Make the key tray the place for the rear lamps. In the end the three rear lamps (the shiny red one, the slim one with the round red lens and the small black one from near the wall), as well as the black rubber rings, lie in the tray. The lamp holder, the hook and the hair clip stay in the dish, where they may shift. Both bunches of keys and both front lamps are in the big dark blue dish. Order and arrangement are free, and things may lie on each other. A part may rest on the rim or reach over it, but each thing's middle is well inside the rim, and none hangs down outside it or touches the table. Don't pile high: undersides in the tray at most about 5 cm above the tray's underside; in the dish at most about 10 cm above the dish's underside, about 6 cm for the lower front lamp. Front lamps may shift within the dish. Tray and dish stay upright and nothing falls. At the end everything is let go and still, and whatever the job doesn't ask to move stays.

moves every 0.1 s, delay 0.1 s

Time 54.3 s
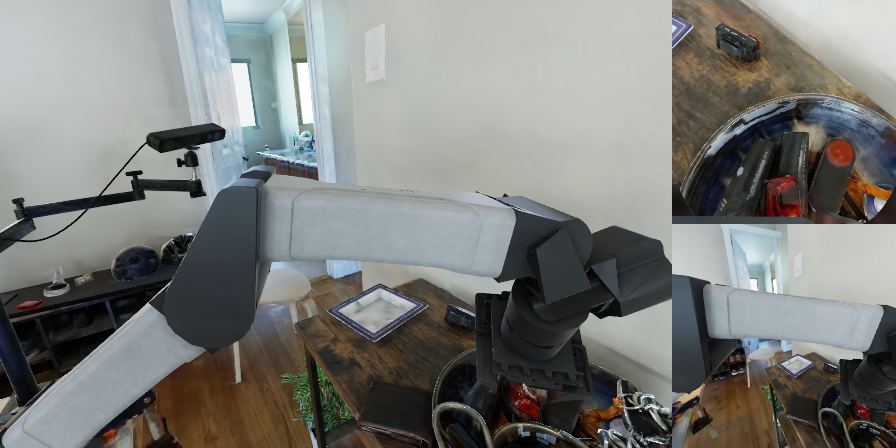C519 R552589331524580555594496465057

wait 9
R499499500500500500460
R499499500500500500460
R499499500500500500460
R500498500500500499468
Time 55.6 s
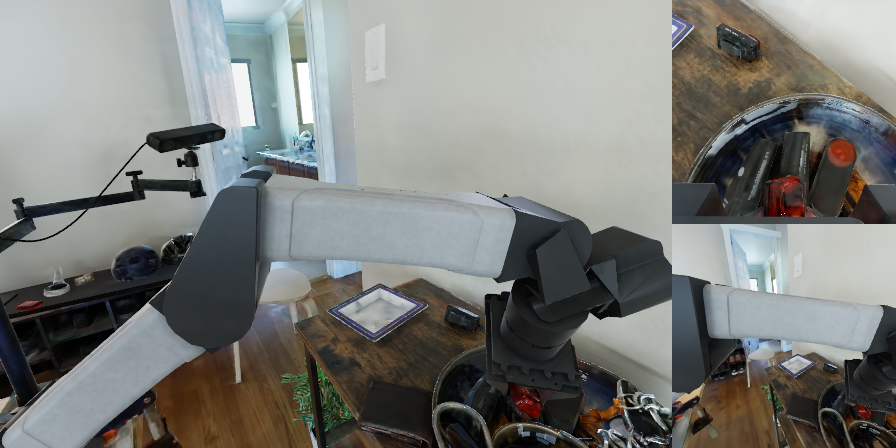C519 R552589331524580555594496465033

R500499500500500499468
R500499500500500500468
hold
hold
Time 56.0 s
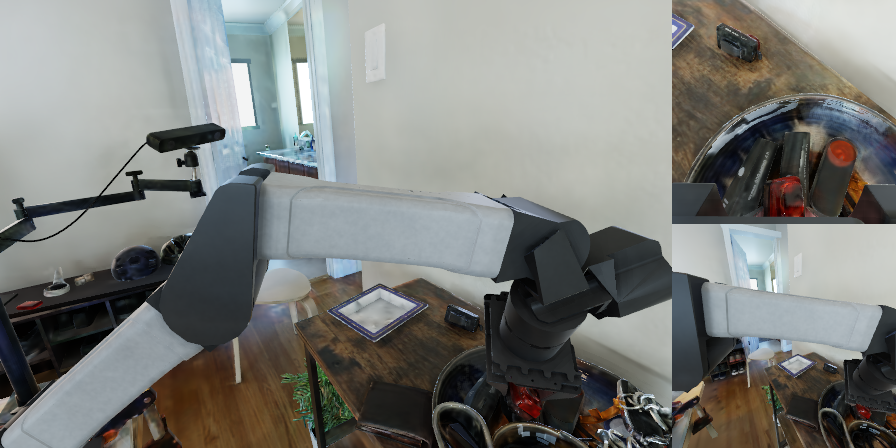C519 R552589331524580555594496465033

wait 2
R500485500500500498490
R501471500500500496490
R498455506501502494490
R495440513501503492490
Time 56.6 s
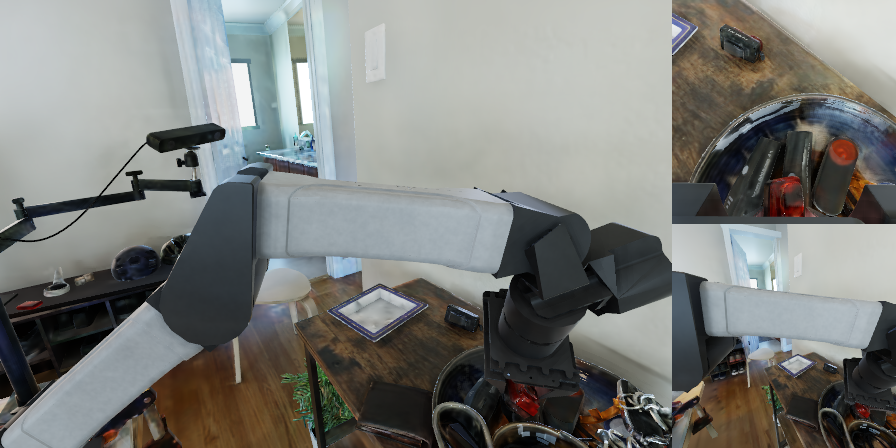C519 R551587331524580555594497465033

R488448525501506493490
R481466536501507495490
R476488544501508499490
R487502534501507500490
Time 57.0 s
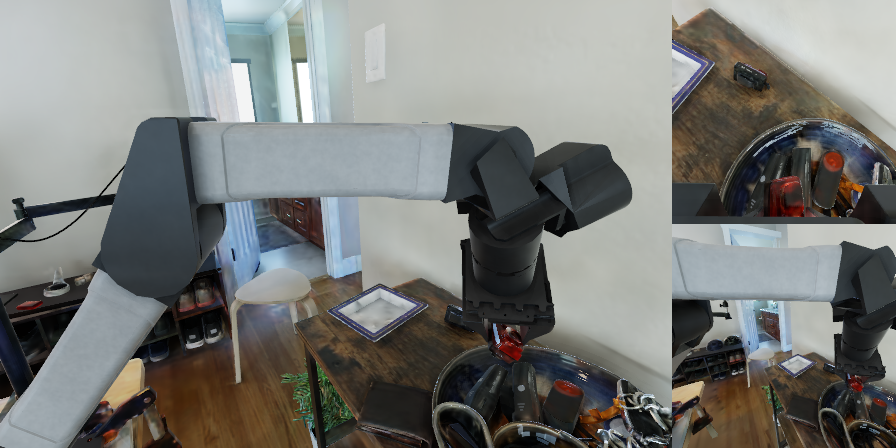C519 R546571337531578554592491461033

R493507530501509499490
R493506528500511498490
R488502531500512497490
R493495527501510496490
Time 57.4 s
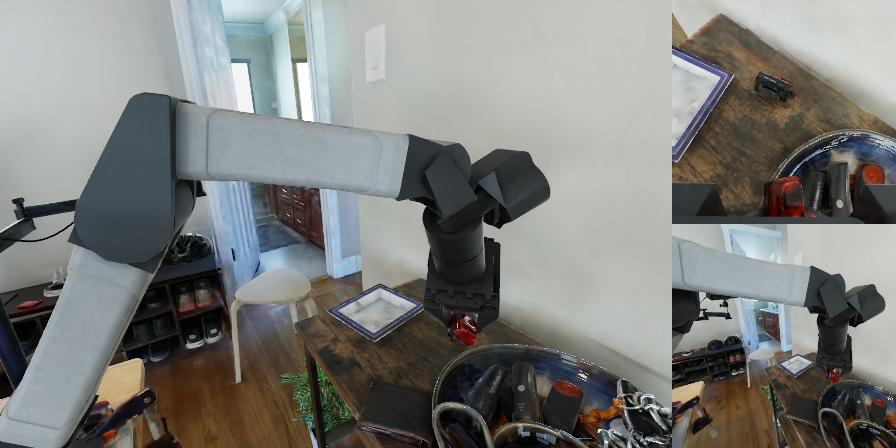C519 R539575347531580551589495455033

R493493533502509495490
R492495533502511495490
R486500535501512497490
R490501529501510497490
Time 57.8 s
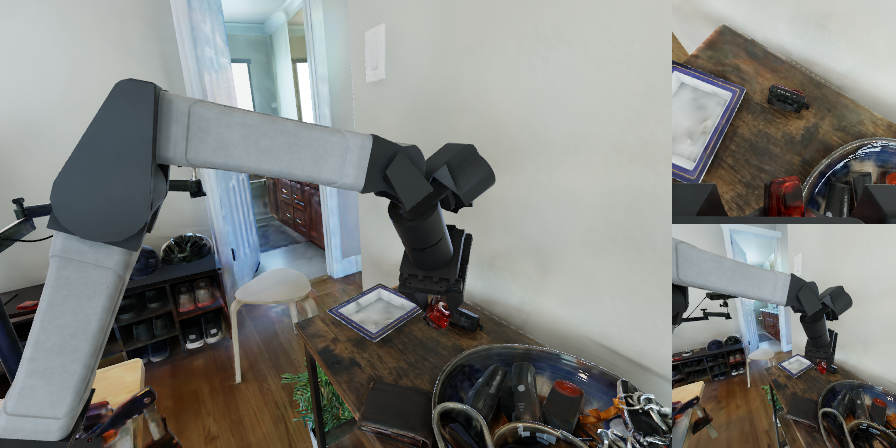C519 R533575357535580548585493449033

R490500531502510497490
R489500531502511497490
R485500534502512498490
R489499528502510497490
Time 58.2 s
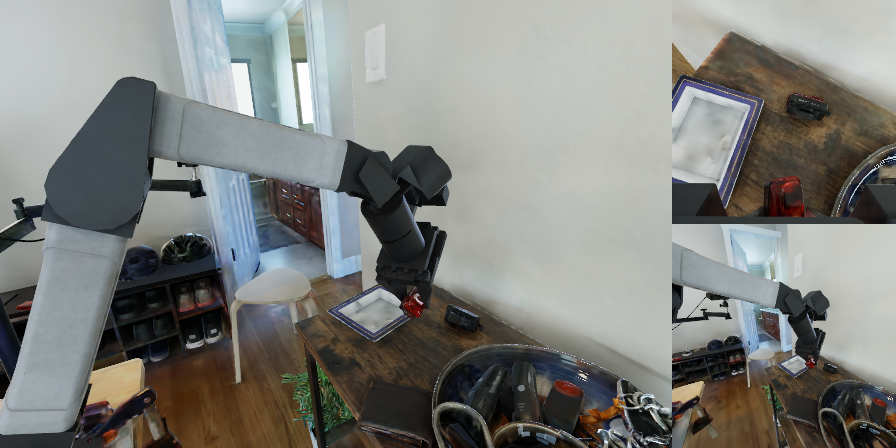C519 R527576367538581544581493442033

R487499531502510497490
R486500531502511498490
R484501534502513498490
R487501529502510498490
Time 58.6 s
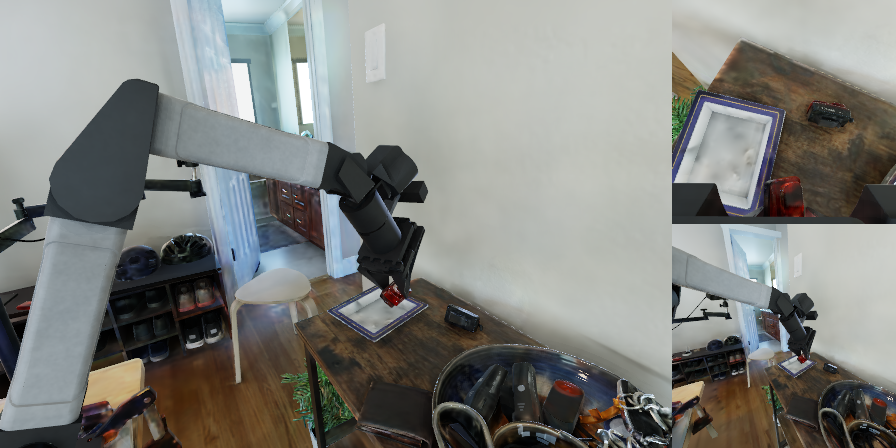C519 R522577376541581541578493437033

R485502530502510498490
R485504529502512499490
R483506533502513499490
R486506528502510499490
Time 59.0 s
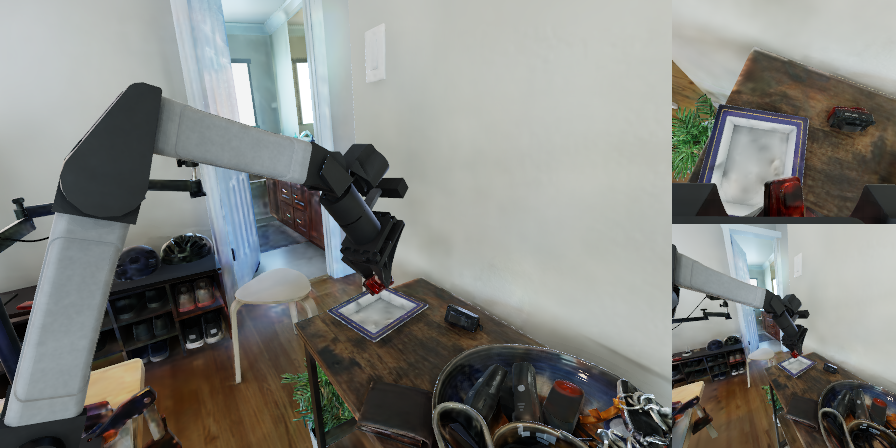C519 R515577387545581537572492431033

R487515528502510500490
R490524528501510500490
R493529525501510500490
R496537520500508500490
